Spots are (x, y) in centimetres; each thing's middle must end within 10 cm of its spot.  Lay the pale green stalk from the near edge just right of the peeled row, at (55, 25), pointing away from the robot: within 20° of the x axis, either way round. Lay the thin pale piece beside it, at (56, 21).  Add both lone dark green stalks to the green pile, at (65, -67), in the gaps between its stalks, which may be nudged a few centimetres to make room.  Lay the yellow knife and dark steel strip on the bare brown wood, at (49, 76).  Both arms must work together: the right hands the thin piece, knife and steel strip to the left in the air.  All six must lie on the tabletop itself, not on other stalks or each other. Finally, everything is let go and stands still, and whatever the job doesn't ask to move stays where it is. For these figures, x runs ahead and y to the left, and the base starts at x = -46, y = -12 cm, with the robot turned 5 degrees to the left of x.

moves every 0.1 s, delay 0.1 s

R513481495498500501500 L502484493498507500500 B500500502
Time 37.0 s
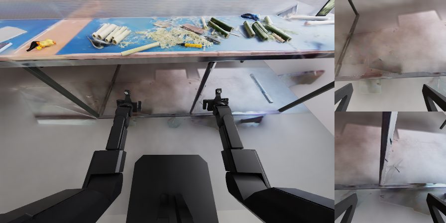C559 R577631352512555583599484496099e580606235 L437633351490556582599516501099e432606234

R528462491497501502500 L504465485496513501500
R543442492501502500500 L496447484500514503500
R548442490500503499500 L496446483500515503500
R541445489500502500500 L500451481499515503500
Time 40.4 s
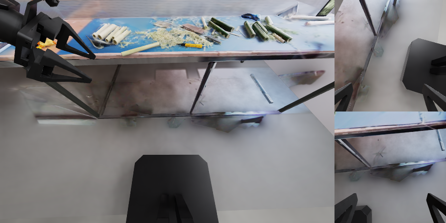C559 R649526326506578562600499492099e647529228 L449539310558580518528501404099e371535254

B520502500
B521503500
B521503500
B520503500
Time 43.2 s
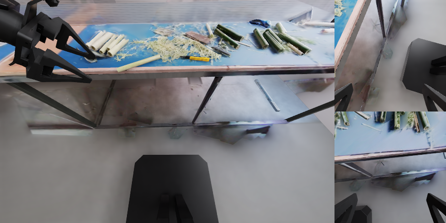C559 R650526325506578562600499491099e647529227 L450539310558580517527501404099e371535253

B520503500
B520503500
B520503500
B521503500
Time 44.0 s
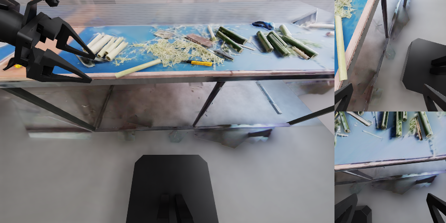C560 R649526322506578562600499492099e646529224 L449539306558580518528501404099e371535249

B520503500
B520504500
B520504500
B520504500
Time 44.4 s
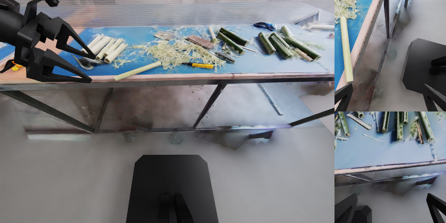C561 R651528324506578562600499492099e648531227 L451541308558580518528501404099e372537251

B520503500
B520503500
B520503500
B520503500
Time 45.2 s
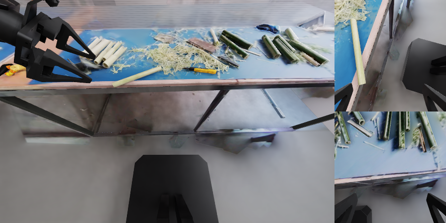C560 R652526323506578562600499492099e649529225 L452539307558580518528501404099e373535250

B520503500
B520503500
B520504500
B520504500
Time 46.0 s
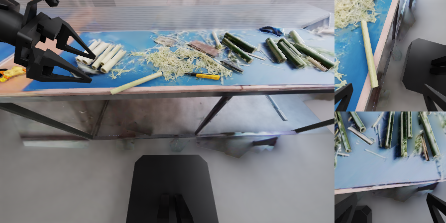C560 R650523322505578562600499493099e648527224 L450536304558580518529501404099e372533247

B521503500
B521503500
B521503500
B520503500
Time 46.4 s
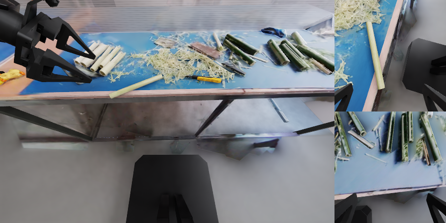C560 R649527323506578562600499491099e646531225 L449540307558580517528501404099e371537251

B520503500
B520503500
B520504500
B520504500
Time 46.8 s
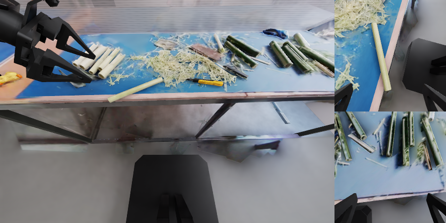C560 R652525321506578562600499491099e648528224 L452538307558580517527501404099e373534251

B520504500
B520503500
B520503500
B520503500
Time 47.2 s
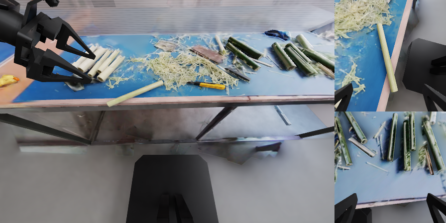C560 R652523325506578562600499492099e649527227 L452536309558580518528501404099e374533252

B520503500
B521503500
B521503500
B521503500
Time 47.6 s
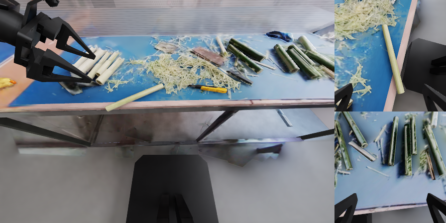C560 R650527327506578562600499492099e647530230 L450540311558580518528501404099e371536254

B520503500
B520503500
B520503500
B520504500
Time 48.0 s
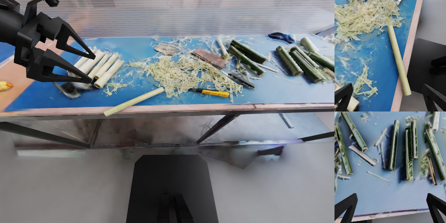C560 R649528323506578562600499491099e647531226 L450541308558580517528501404099e371537252

B520504500
B520504500
B520503500
B520503500
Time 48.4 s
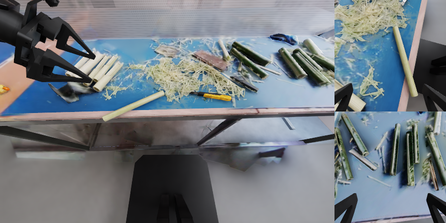C559 R654526327505578562600499493099e652529229 L454539308558580518529501404099e376535251

B521503500
B521503500
B521503500
B521503500
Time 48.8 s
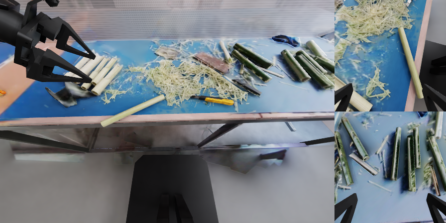C559 R649526327506578562600499492099e646530229 L449539310558580518528501404099e370536254

B520503500
B520503500
B520503500
B520503500
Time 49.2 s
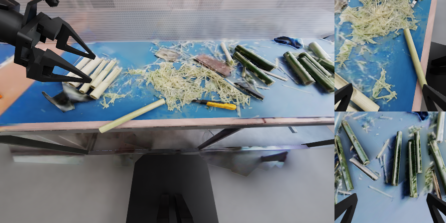C560 R648526320506578562600499491099e645530222 L448539304558580517528501404099e369536248

B515503500
B510503500
B506502500
hold
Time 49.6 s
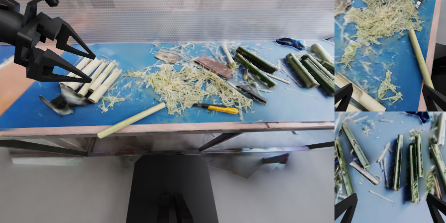C560 R651528323506578562600499491099e648531225 L451541308558580517527501404099e372537251

hold
hold
hold
R489509503498497500489 L504508488496497502482
R479516506496494500489 L509515475492494505482
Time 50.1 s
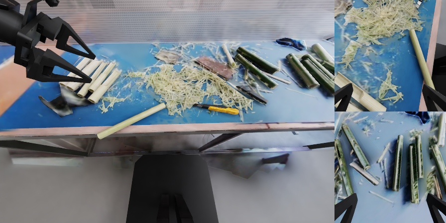C560 R651528323506579561600499491097e648531225 L451541307558580517529500404095e372536251

R472521509496492500495e502484499 L513522464491496507492e492479484
R478511507499494500500e502477495 L511518472495500505500e493478488
R485508501496496496489 L507515473495499507484
R481509503496495497489 L511513473494496505483
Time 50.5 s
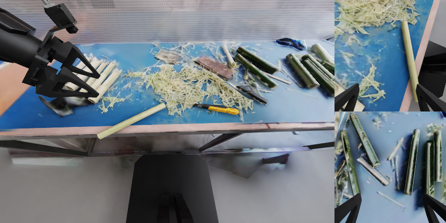C560 R643537326500582557600501499085e648528226 L454548298551585512538490408077e370530246

R471514507497492499494e500494509 L515518465493498506491e498487498
R478509506499494500500e500491505 L509514473495499505500e498484497
R480510504497495499489 L508512473496499505483
R479508506498494499489 L511515471493496505483
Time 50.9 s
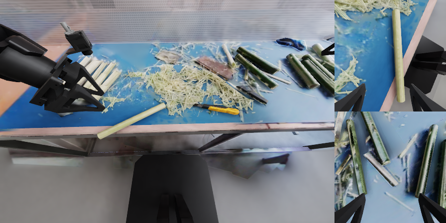C560 R634544328497585552600500506074e648526228 L457553288545589506545483412059e369526245

R472512510499492499495e498506516 L515518464492498506492
R477513507498494500500e499498511 L513511474496501504500e502495511
R479510505497495499489 L511503486500505500500e501491507
R476510507498494500489 L503500496
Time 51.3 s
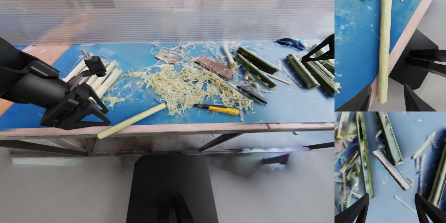C560 R626549330494587548599499514063e648528233 L461558279540592501551479417046e370525247

R470515510498492500494 L500501497
R479511506498494500500e499497512
R484504506500496500489e500490508 Le500490500
R492502502499497498489 Le500488500
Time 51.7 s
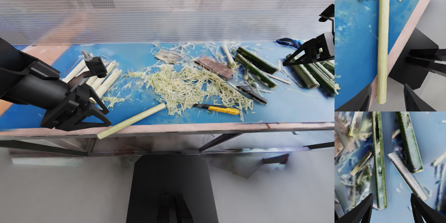C560 R616556334489589544597501522051e647531239 L461558278540592500550479416046e370524248

R492502502499497498494
R492503503
R489502505501497500500e499494507 L502500499
R490501504e500490505 L502501499
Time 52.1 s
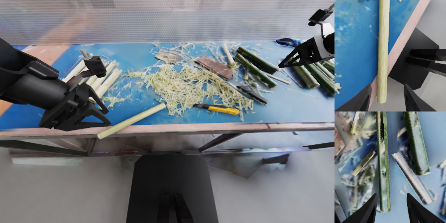C560 R613558334489590542597500525042e646530241 L461558278539592501550479416046e369521247

R494499501499498499500 Le500491501
R497498501 Le500489500
R496498502500499500500 L498499500
R495499502e500492503
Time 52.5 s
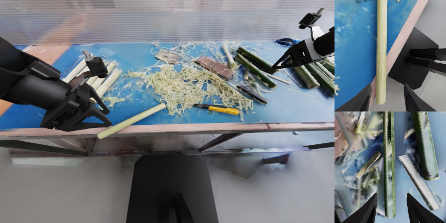C560 R611560335488591540596500527042e646529243 L461558278540592500549479416046e370519248

R496498503e500492502
R500496500
R502495500
R502495500
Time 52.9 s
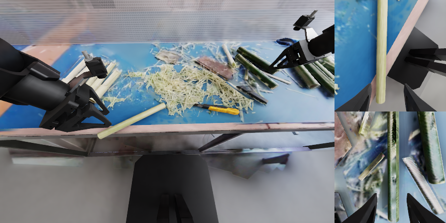C560 R609561336487591540596501529042e646528245 L461558278540592500550479416046e369519247

R502494500
R502495500
R502496500
R502498499
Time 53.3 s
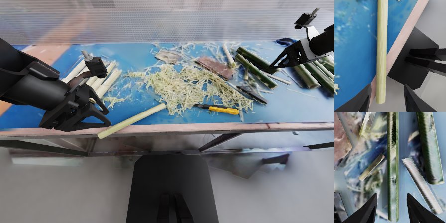C560 R609560336487591540596501529042e646528245 L461558278540592500550479416046e369518247

R502498499
R502499499
hold
hold
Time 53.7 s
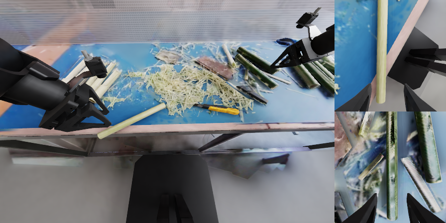C560 R609560336488591541596500528042e646527244 L461558278540592500550479416046e369518247

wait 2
R501515499 L497511499
R502530497 L494520497
R503540493 L491526495498500501500
R502531493497499499500 L493520496
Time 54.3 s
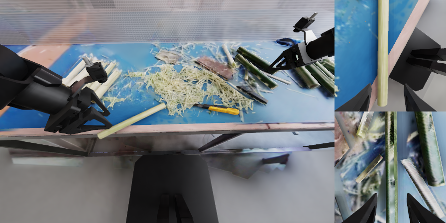C560 R609565336487590543596501528042e646527243 L460562277540592502548481415046e369518245

R502522496 L496518499
R503521498 L498518502
R504524497 L498518500
R502519497 L498514502
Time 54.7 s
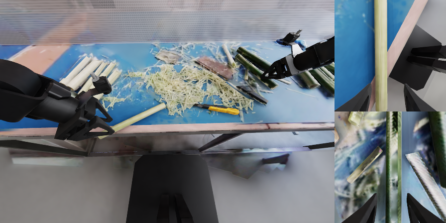C560 R609573335486590542595500530042e646528242 L460568276540592501547480414046e368519243

R502511499 L497513503
R502507499 L497513504
R501506499 L497514503
R501506499 L497513503
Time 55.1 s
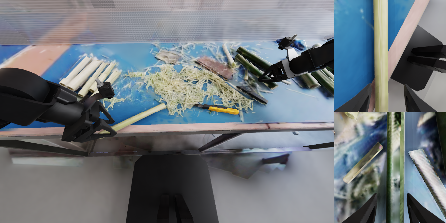C560 R609575335486590542595500530042e646529242 L460571276540592501547480414046e369519244

R501506499 L498513502
R502506499 L498513503
R500505500 L498511503
R501503501 L498508503
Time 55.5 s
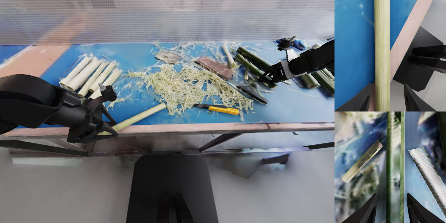C560 R609576334487590541595500530042e646529242 L459574276540592501547480414046e369520244

R500502501 L499506503
L499505503
L499505503
L499505503
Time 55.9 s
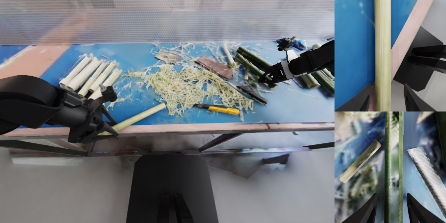C560 R609576334487590541595500530042e646529242 L459574276540592500548479414046e369520244

L499504503
L500502501
hold
hold
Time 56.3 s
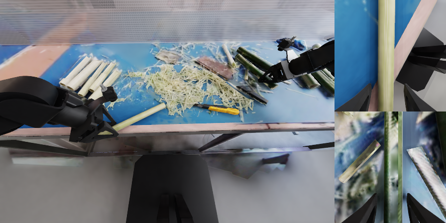C560 R610576334487590541596500530042e646529242 L459575276540592500549479415046e369520244

hold
hold
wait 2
R499501500500500500460 L500501501500500500460
R499501500500500500460 L500501501500500500460
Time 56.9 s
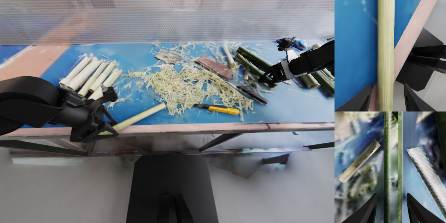C560 R610576334487590541596500530035e646529242 L459575276540592500548479415039e369521244

R499501500500500500473 L500500500500500500468
R499501500500500500478 L500500500500500500480
R499501500500500500478 L500500500500500500480
R499501500500500500478 L500500499500500500480
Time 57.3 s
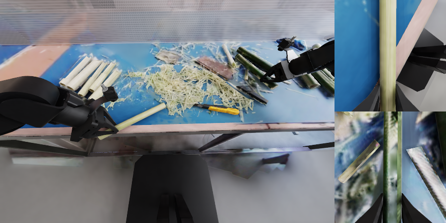C560 R610576334488590541596500529023e646529242 L459575276540592500548479415020e369521244

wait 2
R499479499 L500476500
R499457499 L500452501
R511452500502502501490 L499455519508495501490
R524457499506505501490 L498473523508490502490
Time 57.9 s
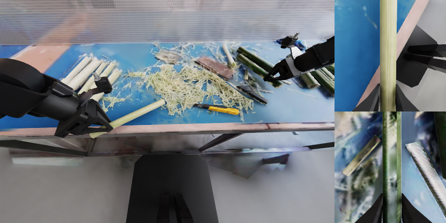C560 R610568333487592538596501529024e647527241 L458564279539592501553478418020e369519244

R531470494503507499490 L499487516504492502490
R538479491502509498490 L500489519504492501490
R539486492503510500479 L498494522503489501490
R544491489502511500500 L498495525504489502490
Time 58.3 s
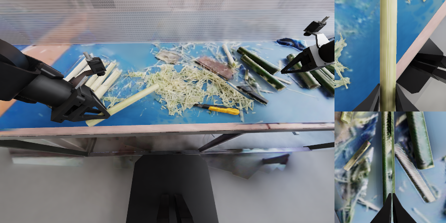C560 R618563331490591540597501523001e648523237 L457562284536593507564481425020e369518246

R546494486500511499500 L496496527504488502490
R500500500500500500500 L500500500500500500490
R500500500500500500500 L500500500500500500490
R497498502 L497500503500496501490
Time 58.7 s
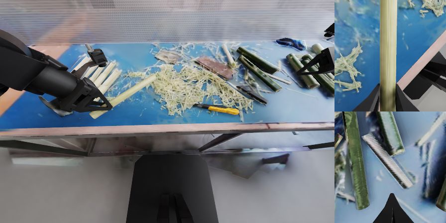C560 R628563328494591540599500514000e648518232 L457561290533594512570484431020e370520250

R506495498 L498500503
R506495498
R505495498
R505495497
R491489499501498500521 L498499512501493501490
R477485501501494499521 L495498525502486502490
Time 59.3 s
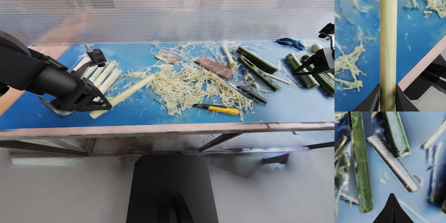C560 R627564329493591540599501515002e648520233 L455562291532594513574484434020e370520251

R476487504503494500517 L499497519502492501490
R470484509505493500524 L498498521502491502490
R466484508503492500522 L494498527502485503490e507492519
R470485509504493501512 L500497521502492501490e506489516
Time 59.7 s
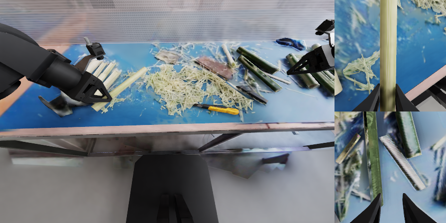C560 R619561328492592539598500521035e648520234 L453562299525595520585489448020e372520256

R484491506503496501500 L498497521502491502490
R497494503 L493499526501485503490
R499493503 L496497534503485503490
R498494504e500494501 L496497534503484502490
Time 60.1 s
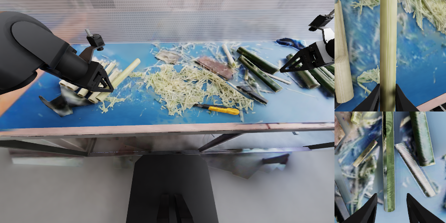C560 R614559329489591539597500525042e648522237 L452561310517594528594494466020e376517264

R498494504e500493500 L497498521501490501490e509485515
L498498518501492502490e509481513
R501501498 L493496521502489503490
L497498523502490502490
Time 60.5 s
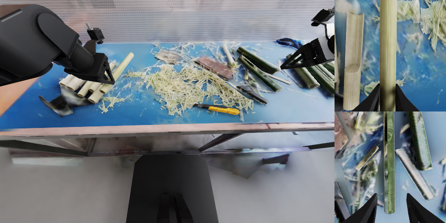C560 R613557331489590542597499526042e648521238 L450561317510595530598496479020e379513270

L499498514501494501490
R502501499 L498497512501495501490e506487507
L497497513502494501490e506486506
L497496513502495502490
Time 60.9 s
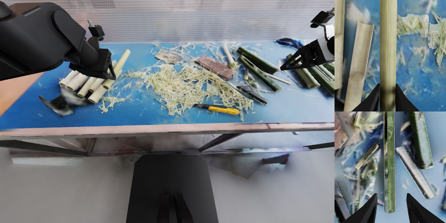C560 R613558330489591541597500526042e648521238 L449561323505594533599498490020e383511275

L498497511501496501490
L498497510501496501490
Re500494499 L498496512502495501490
Re500493499 L499497511502495501490
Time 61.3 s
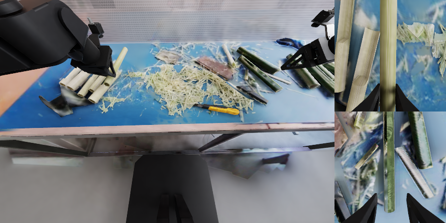C560 R613557330489591541596500526042e648520237 L449561326502594534600499495020e384509277

L499497509501497501490e505491505
L499496506e503491501
L499496503
L500497503
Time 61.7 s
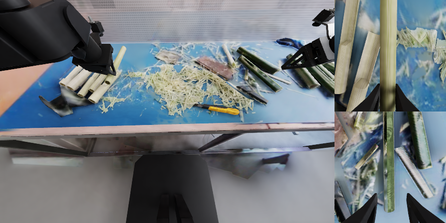C560 R614557330489591541597500526042e648519237 L448561327501594533600500498020e386507278

L500498503
L500498503
L500498503
L500498502
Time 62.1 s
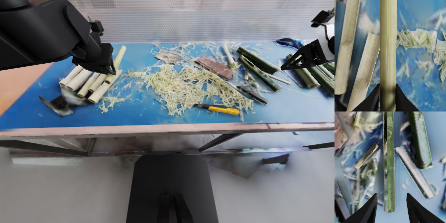C560 R614557330489591541597500526042e648519237 L448561328500594534600500498020e386507278

hold
hold
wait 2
R498514500 L500515500
R497526501 L500529500
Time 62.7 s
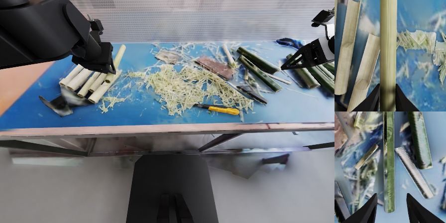C560 R613557331489590542597500526042e648519238 L448560329500593536600500498020e386507279

R498533497 L500538495497500500490
R498533496497498499500 L500532494497500499490
R498527497 L501521497
R499524498 L500518497
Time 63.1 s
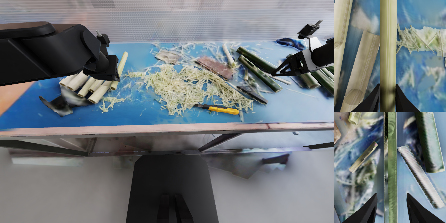C560 R613566331488590542596500527042e648520238 L448570329500593536600501498020e386513280

R498521498 L500514498
R498515499 L500509498
R499513498 L500506498
R498513499 L501503499
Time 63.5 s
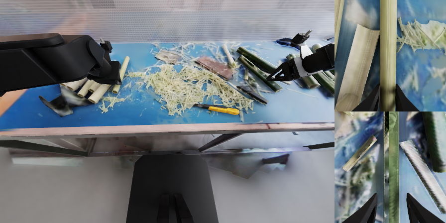C560 R612571331488590542596500527042e648520238 L448574328500594535600501498020e386516280

R498516498 L500503499
R498515499 L501503499
R498515499 L500503499
R498514500 L500503499
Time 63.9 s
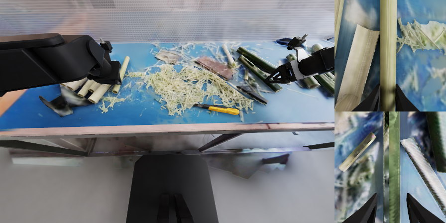C560 R612573331489590542596500527042e647521238 L448574328500594535600500498020e386516280

R498512499 L500502499
R497510500
R497508500
R497508500
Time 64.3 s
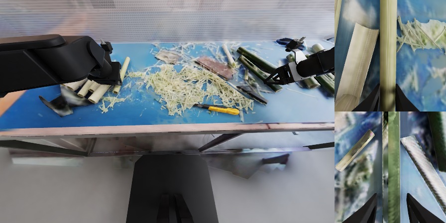C560 R613575330489590542596499527042e647521238 L448575328501594535600500498020e386516280

R497508500
R497508500
R497506501
R499503501
hold
